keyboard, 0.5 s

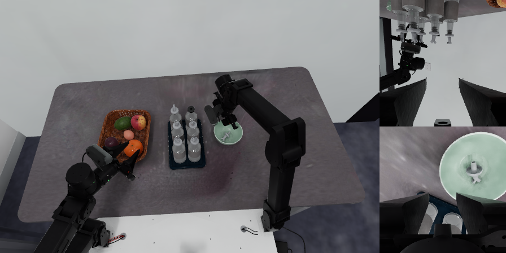R 128 801 526, -10 98 19, 40 22 -89, 40. L -204 675 319, 59 15 79, -81 5 59, 49. Camera 920, -1 86 51, 100 1 0

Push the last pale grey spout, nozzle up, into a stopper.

R> d19 f13 s3 i1 q6 l9
